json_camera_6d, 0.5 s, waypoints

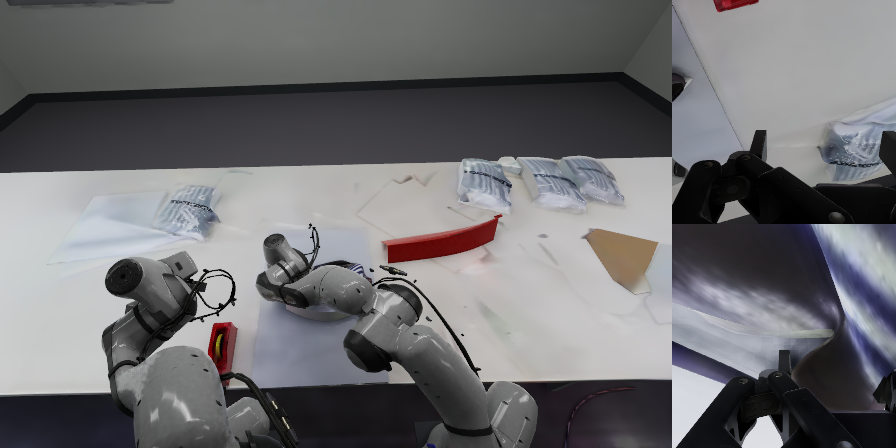R -207 281 1228, -2 67 74, -50 64 -58, 59. L -455 178 894, -15 23 96, -97 -21 -10, 89. Camera 1131, -2 -65 -76
{"right": {"position": [-0.207, 0.281, 1.228], "rotation": [0.866, 0.381, -0.324, -0.500, 0.639, -0.585], "gripper": 0.059}, "left": {"position": [-0.455, 0.178, 0.894], "rotation": [-0.181, 0.950, -0.253, -0.972, -0.213, -0.103], "gripper": 0.089}}

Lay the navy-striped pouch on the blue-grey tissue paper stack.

{"right": {"position": [-0.223, 0.276, 1.238], "rotation": [0.857, 0.379, -0.350, -0.515, 0.653, -0.555], "gripper": 0.024}, "left": {"position": [-0.455, 0.178, 0.895], "rotation": [-0.182, 0.951, -0.251, -0.972, -0.213, -0.103], "gripper": 0.089}}
